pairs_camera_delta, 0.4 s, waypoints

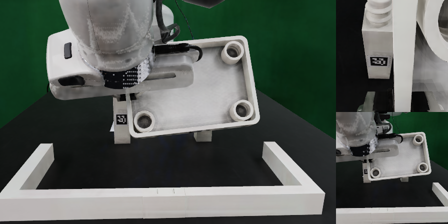R -65 -30 514, -3 36 93, 99 -11 7, 7. Camera 232, 1 -96 -28

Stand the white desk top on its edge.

position x=-17 y=+13 z=+7 rotation rx=+21.3 ry=-4.2 rz=+6.9 grip=-7
